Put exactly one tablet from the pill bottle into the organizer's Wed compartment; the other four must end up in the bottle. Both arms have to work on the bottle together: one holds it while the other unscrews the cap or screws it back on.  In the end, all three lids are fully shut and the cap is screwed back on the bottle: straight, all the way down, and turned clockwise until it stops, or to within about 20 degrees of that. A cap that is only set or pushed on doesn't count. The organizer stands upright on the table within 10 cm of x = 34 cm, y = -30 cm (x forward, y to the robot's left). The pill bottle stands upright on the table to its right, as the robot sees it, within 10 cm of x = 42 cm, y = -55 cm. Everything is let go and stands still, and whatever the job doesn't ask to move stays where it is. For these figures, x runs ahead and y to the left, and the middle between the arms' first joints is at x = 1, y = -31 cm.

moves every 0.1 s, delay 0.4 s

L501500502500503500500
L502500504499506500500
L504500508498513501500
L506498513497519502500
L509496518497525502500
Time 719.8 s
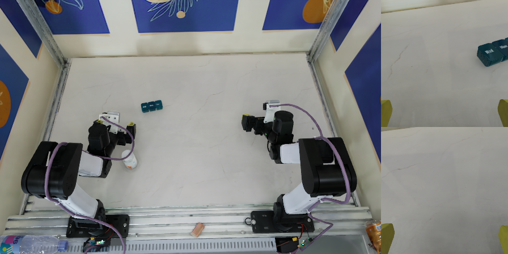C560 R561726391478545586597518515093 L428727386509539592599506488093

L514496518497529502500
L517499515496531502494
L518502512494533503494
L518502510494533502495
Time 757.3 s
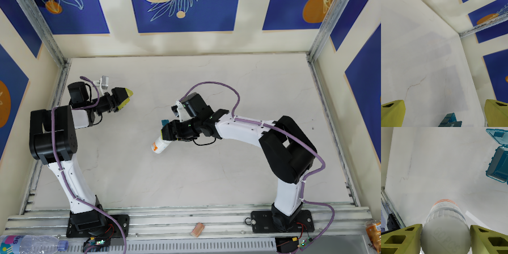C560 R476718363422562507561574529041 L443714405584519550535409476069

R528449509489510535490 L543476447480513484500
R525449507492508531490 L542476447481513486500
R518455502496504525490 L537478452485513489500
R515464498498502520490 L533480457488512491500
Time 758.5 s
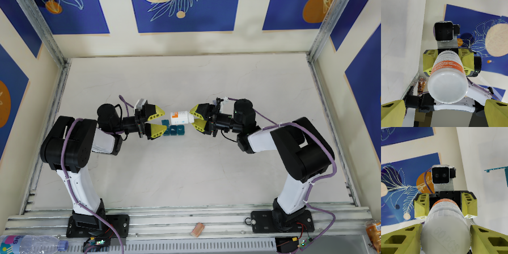C560 R497703376405511529505598478041 L477704372599501515498402518069

R504494491503497502490 L501496492
R504493491504497502490 L501496492
R504493493504497502490 L501496492
R504492494504497502490 L501496492
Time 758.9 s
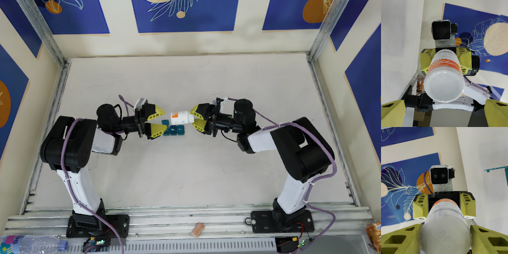C560 R497703376405511529504597478041 L477703372599500515497402518069

R504492494503497502490 L501496492
R504493494503498502490 L501496494
R503493495503498502490 L501495498
R503493495503498502490 L501497500
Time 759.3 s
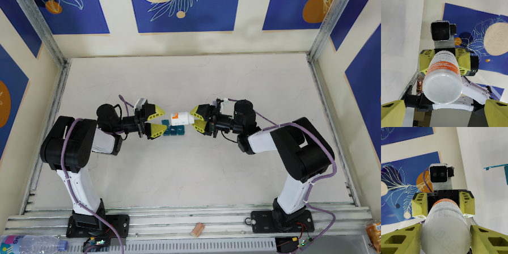C560 R497703375405510528504597478041 L477703372599500515497402519069

R503494495503498501490
R503494495503498501490
R503495495503498501490
R503495495503498501490
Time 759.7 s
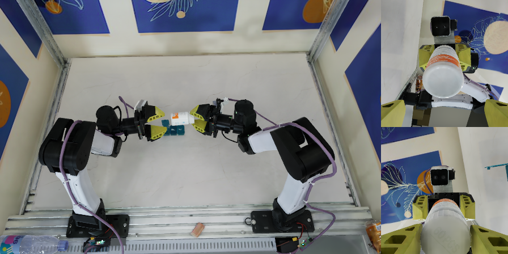C560 R497703375404510528504598478041 L477702370599500514497402519069

R503494495503498501490
R503495495503498501490
R503495495502498501490 L500501502
R503495495503498501490 L499501502
R503495495503498501490
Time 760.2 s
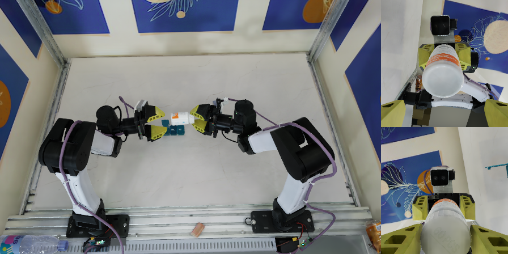C560 R497703375404510528504598479041 L477702369599500514497402519069

R503495495503498501490
R503495495503498501490
R503495495503498501490 L510501504500500500500
R503495495502498501490 L518501506500501500500
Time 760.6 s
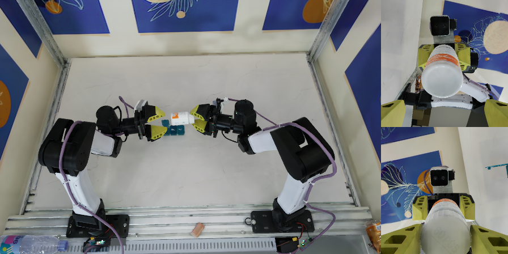C560 R497703375404510528504598479041 L477702370599500514497402519069

R503494497 L520500507
R501493498 L519501511500501501495
R501493498 L515504513499499501495
R501493498 L515507512497499501500
R500494497 L511508510
R500495497 L510509511
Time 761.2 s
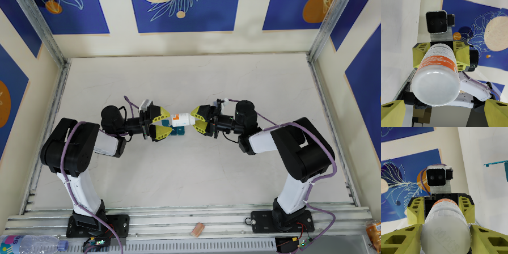C560 R498703374404510526504598478041 L482700369599499512497402517068

R500495497 L509509512498498502500
R499496497 L511510512498498502500
R499497498 L512510511498499502500
R500497498 L511510511
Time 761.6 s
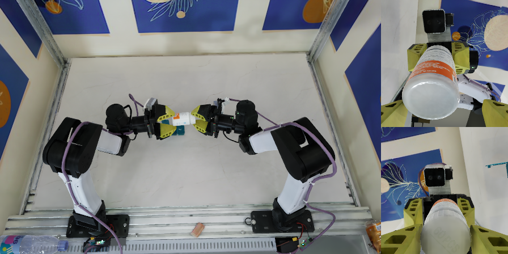C560 R498702375404509527503598479041 L486699369599499511497402517065

R500497498 L509511511
R499497498 L506511510
R499498498 L504511509
R500498498 L503511509
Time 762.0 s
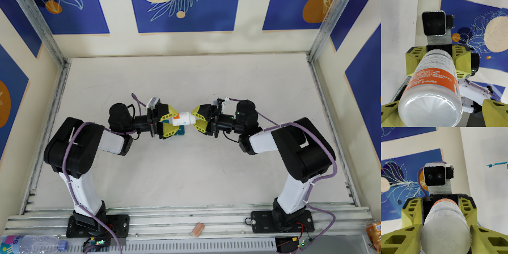C560 R498702374404508526503598480041 L488699370599499512497402517065

R500498498 L503511509
R500498498 L503511509
R499498498 L503511509
R499498498 L503511509
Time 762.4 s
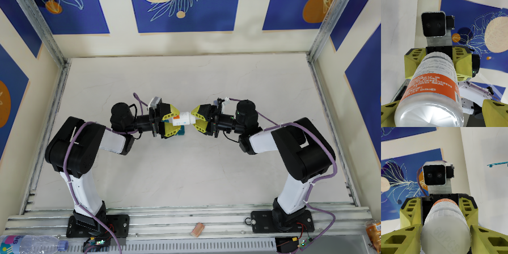C560 R498702374404508526503598480041 L489699370599499512497402517065

R500498498 L502510507
R500498498 L501508503
R500498498 L501504501
R499497499
R499497499
R499497499
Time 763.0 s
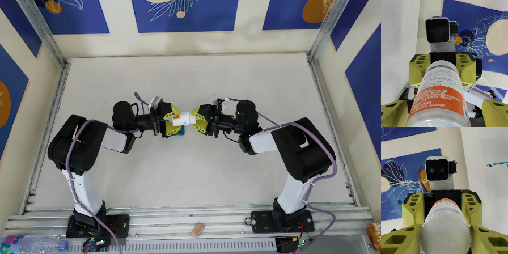C560 R498702374404508526503598480041 L490701372599500513498402518065

R500497499
R500497499
R499497499
R499497499
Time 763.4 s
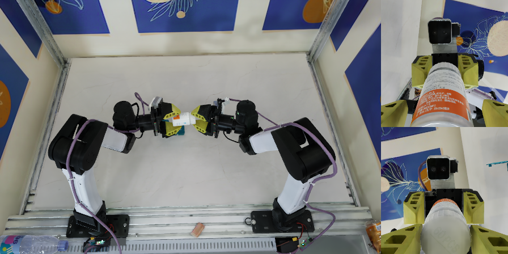C560 R498702374404508526503598480041 L490702373599501513498402519065

R499497499
R500497499
R500497499
R500497499
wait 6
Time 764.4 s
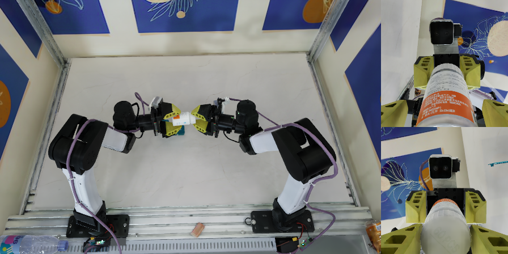C560 R498701374404508526503598480041 L490702373599501513498402519065

R500502500
R500502501
hold
hold
hold
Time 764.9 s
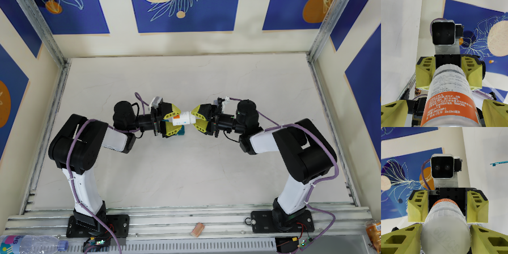C560 R498701374404508526503598481041 L490702373599501513498402519065

hold
L499500500500500500460
L499500500500500500460
L500500500500500500460
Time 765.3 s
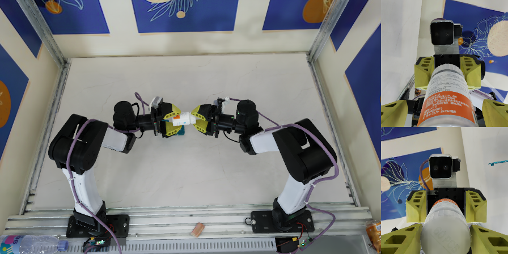C560 R498701374404508526503598480041 L490702373599501513498402519065

L500500500500499500460
L500500500500499500460
L500500499500500500460
R500500500501500500521
